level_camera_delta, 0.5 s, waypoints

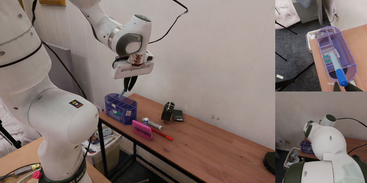R -47 382 728, -24 95 21, 83 9 55, 14. Camera 616, 0 48 88, 100 0 0

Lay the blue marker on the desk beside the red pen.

R612563417553479539486
